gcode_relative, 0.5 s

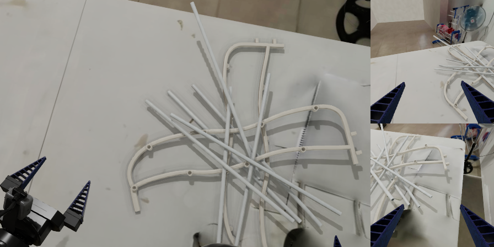R 246 -318 152, 80 21 -56, 25 -97 -1, 103. L 240 315 265, 92 -27 -27, -28 -96 0, 103. Camera 134 47 1162, 27 6 -96, 21 -98 0

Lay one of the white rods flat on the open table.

T2 G91 G1 X64.8 Y-21.9 Z2.5 A6.5 B5.9 C-7.1 S103.4
